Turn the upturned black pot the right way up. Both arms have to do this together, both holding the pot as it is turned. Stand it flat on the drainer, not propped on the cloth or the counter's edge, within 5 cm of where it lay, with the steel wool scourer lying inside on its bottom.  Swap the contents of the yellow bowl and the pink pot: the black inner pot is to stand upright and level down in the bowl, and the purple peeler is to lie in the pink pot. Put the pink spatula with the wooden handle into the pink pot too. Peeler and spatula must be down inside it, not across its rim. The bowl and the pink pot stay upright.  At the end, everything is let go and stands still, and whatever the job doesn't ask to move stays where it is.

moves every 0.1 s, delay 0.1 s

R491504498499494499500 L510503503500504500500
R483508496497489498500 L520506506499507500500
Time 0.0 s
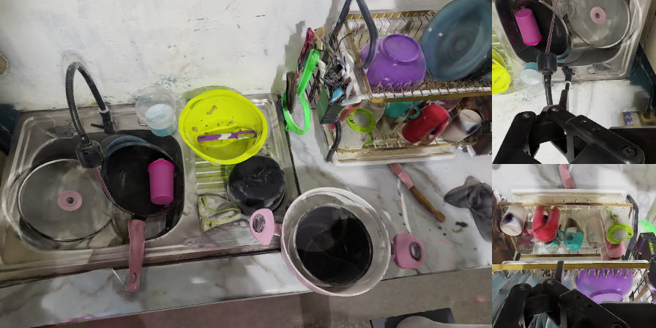C564 R612605323493588547401499488088e617562174 L396606296495588546401500490087e424561149

R468515493495479497500 L538512512499514500500
R457521491493472496500 L553516518499520500500
R448526489492466495500 L565520522499524499500
R444528489491463495500 L571523523498526499500
R443530489490461495500 L573526523498527499500
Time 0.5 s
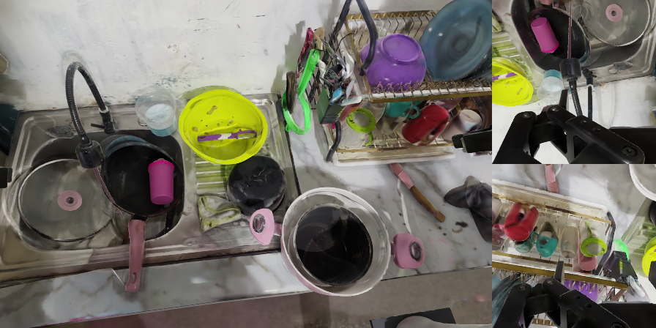C564 R599611321487591539408503462088e624560177 L410611299502589545400498508087e419559151

R443531490490460495500 L573527522498527499500
R444532491490460495500 L572529521498527499500
R445532493489460495500 L571530521498526499500
R444531497492461495491 L571532520498526499500
R444532500494461494491 L570534520498526499500
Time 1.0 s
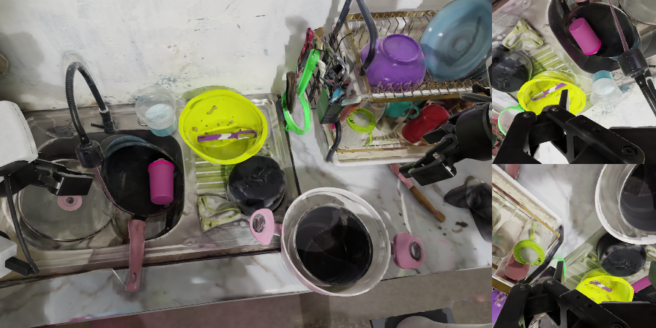C564 R579624316480596519437503422087e634551192 L435621306515590540408498539087e407550163

R443534502496460494482 L569535520498525499491
R442536503497460494490 L568535520498525499491
R442538504498460494481 L567536521498525499489
R443540506498461494490 L566536521498525499500
R445540507498462494483 L566538521498524499491
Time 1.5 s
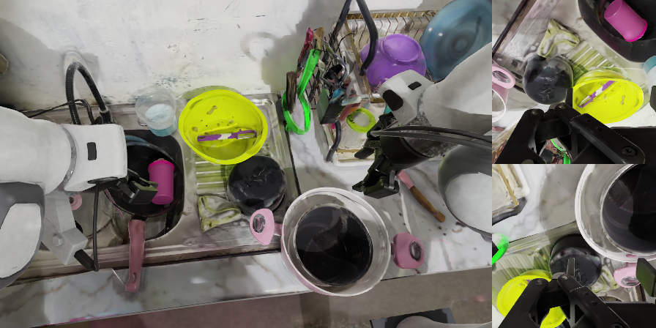C564 R558638314483598506483503401062e632540214 L459635311526591532425499566076e404540185

R446540508498463494491 L565540522499524500500
R454534510498468495488 L563540521499522500493
R460529510498473497495 L560540521499521500500
R474518510499483499500 L550534519500518500500
R484508509499491500500 L542528518500515501500
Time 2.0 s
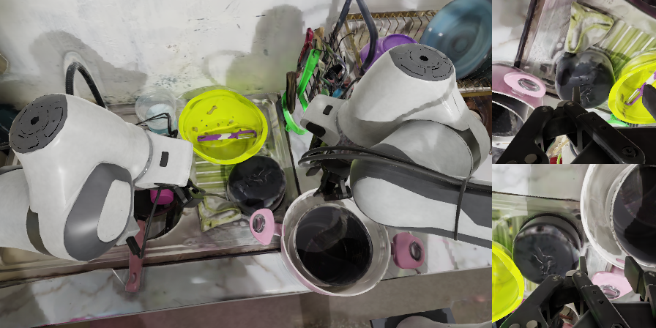C564 R542652315491600498524500403044e618534233 L481650314535591522446500584065e412534209

R492500507500496501500 L527516515501510500500
R495495505500498502500 L517506512501506500500
R496494503500498503500 L509500508501503499500
R496495502500498503500 L506496505
R497496501 L505496503
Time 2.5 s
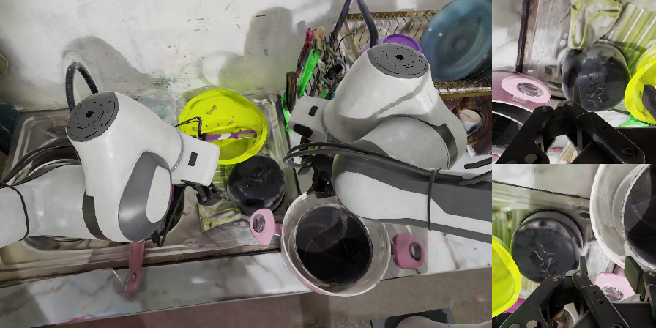C564 R540654316492600497529499404044e613534237 L489656318535592518455499589065e421535220

R498497500 L505496502
R499498499 L504497501
L503498500
L502499499
hold
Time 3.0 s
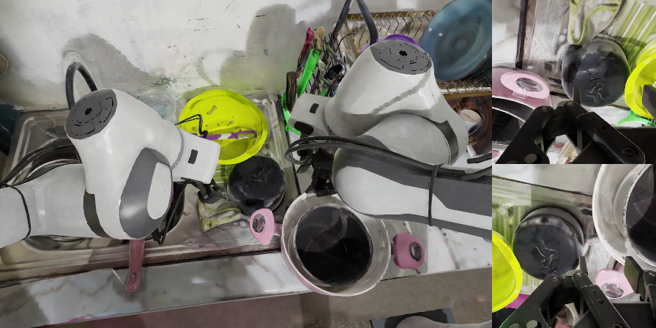C564 R539653317490599497530500405044e614534238 L490655319536591519455499590065e421535220

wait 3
R501501499
R501501499
R500507508501499496500 L498510500499500496500
R500513517503497492500 L496521501499499493500
R499523533506493485500 L494534503499499489500
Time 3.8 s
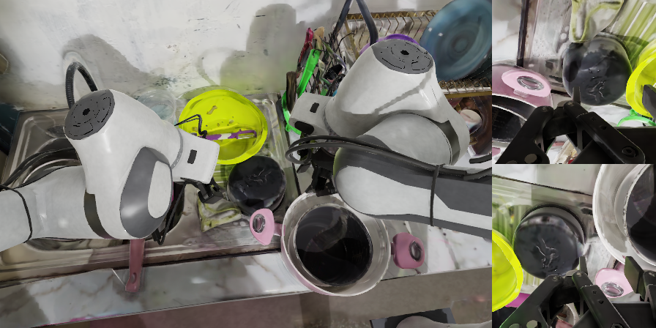C564 R539653317490599497530500405044e613534238 L490656319539590518455502589065e422535221

R499521532506494486500 L493534504500499492500
R496527543507493482500 L492542507500499490500
R496521535506496485500 L495532509501500493500
R495527541508495481500 L496541511500500487500
R496534546509493478500 L497551512499499482500
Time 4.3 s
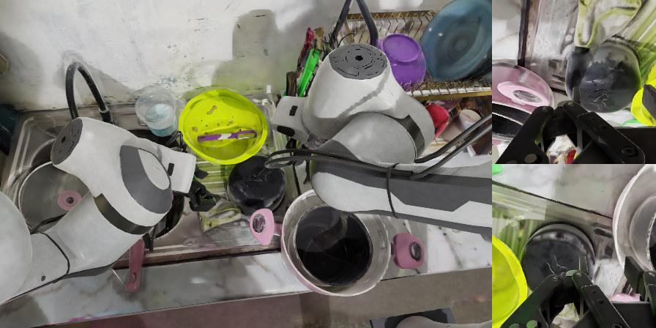C564 R540659325505600503540501408044e603535245 L489668318553583517455511589065e429537228

R496548547508495481500 L501562514500499486500
R494561546505498487500 L503570517500499494500
R494566539503500492500 L511566517
R496565533502501494500 L518560514
R497555526502501496500 L519549511
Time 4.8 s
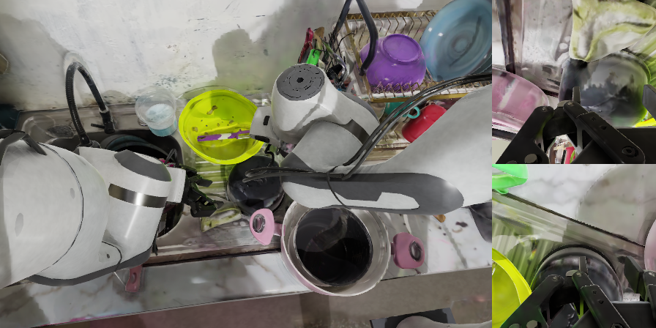C564 R539676337518598509546500411044e588540258 L491686322565574517456517588065e443544241

R496545520501501497500 L515539508
R496537516 L511532507
R496533513501502499500 L509527505
R496532511 L505521503
R496533509500502500500 L501515500
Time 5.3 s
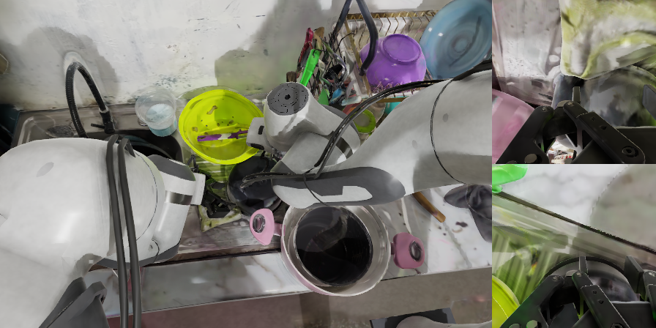C564 R539691342519598509546499411044e578547267 L499698325564575517457517589065e454553248

R496526508 L497511498
R496519506 L495508497
R496512505 L495507496
R496508504 L495507496
R496507504 L495506496
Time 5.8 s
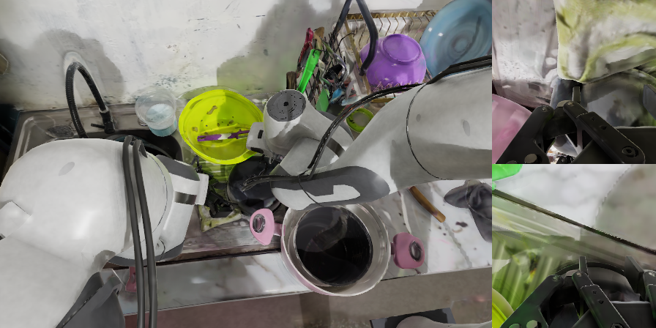C564 R539696343519598509546499411044e576550270 L500699325564575517457517589065e455554250

R496507504 L496505497
R498507503 L497502498
R499505502 L498501498
R500503502
hold
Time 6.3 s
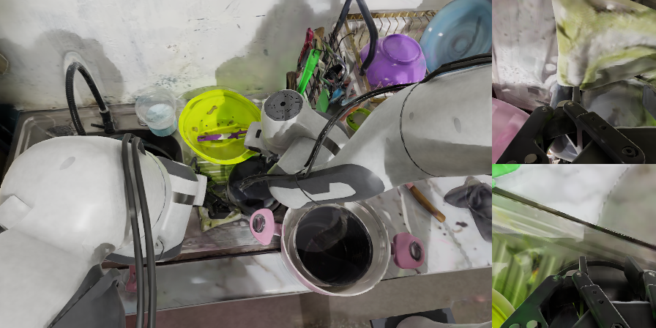C564 R538698343519598508544499410044e575551272 L499701325564575516456518588065e455555251

R502499501
R502498500
R502498499
R502498498
R502498498
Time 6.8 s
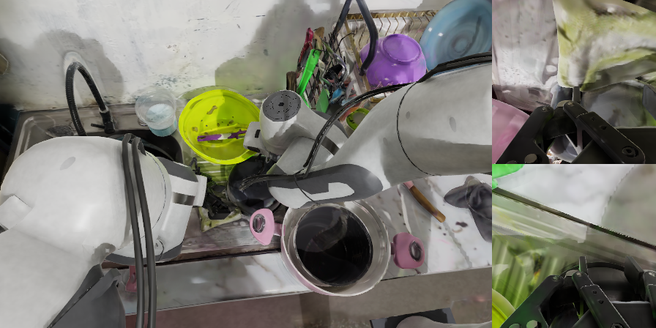C564 R538698344519598509544499410044e575552272 L499701325563576516456518588065e455555251

R501498498
R501498499
R501498499 L501498500
R500498499 L501498500
R500498499 L501498500
R500498499 L501498500
R500498499
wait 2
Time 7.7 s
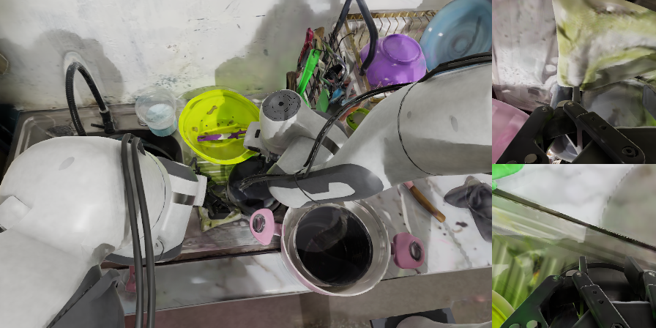C564 R538698344520598509544499410044e575552272 L499701325563576517456518588065e455555251

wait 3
R497501496499500503500 L503500501
R493501494498500505500 L507500503
R492501494498500505500 L509499503
R493501496499500505500 L509499504500500499500
R493501497499499505500 L509498505
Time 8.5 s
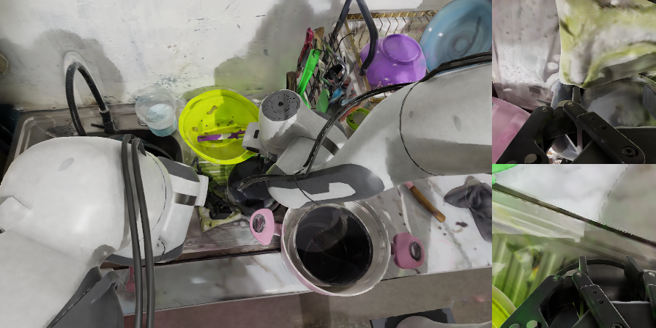C564 R537697343519598508544499410044e576551272 L500700324564575516457517588065e455555250

R492501496499499505500 L508497506
R489501496499499505500 L512495507500500497500
R484501495499499506500 L517492508501500496500
R478502493500499507500 L523488510501500494500
R473502491500498508500 L530484512501501492500
R467502489500498509500 L537480514502501490500
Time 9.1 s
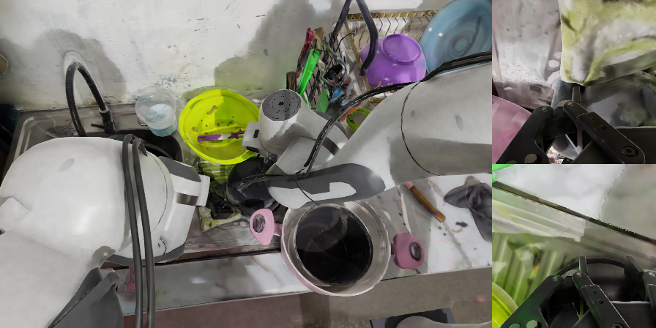C564 R536697343518598508544500410044e576551272 L500700325564575516457517589066e455555250

R461502487500498509500 L543476516502501489500
R461502486500498509500 L543476515502501489500
R461502485500498509500 L543476514502502489500
R464498482501497509500 L546471511503502489500
R467494479502497509500 L550466508504502489500
R472487475504497509500 L555459503505502490500
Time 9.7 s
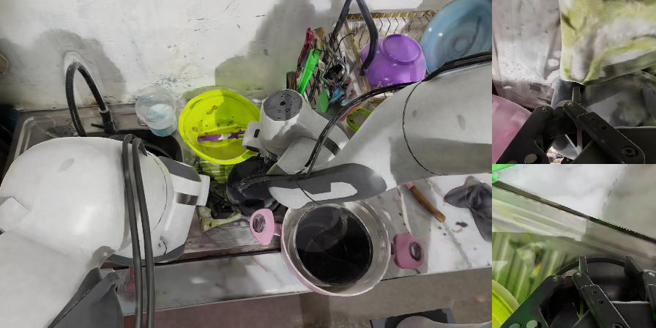C564 R536697343517598509544500410044e577551271 L501700325564575517456518588066e455554250

R476482472505497508500 L559453498506502490500
R475485475505497508500 L556454500506503490500
R476478474505497507500 L557446498507503491500
R471484478504497507500 L552451502506504490500
R474477478505497507500 L554443500506504491500
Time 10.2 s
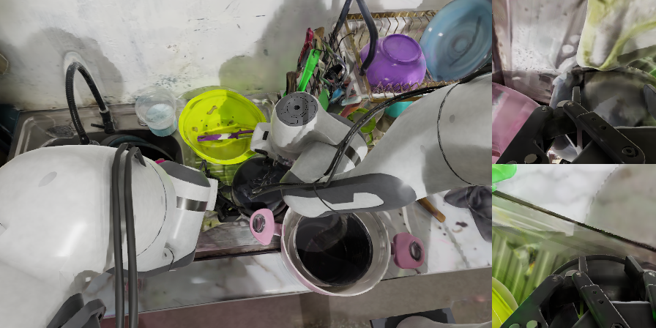C564 R539691339515598512544504410045e582546266 L505695322563575519455515588066e453551246

R471484480504497507500 L551449502505504490500
R471473482503497506500 L549439503504504490500
R469480484502497506500 L547445504503504490500
R469470485502497505500 L545436504502504491500
R468478485501497505500 L544444504502505491500
